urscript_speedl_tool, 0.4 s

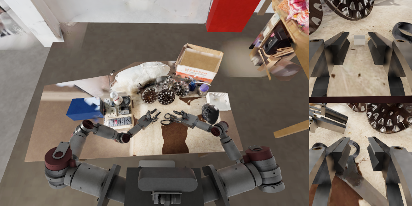R 153 1131 429, -66 54 52, 62 0 78, 27. L 30 1175 464, 61 39 69, 74 1 -67, 29. Camera 1191, 1 91 42, 100 -1 0

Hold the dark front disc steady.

speedl(in_tool([0.003, -0.007, 0.011, 0.00, 0.03, 0.01]), a=5) # right
rq_move(170) # right
speedl(in_tool([0.005, -0.001, -0.036, 0.00, 0.00, 0.00]), a=5) # left
rq_move(163) # left
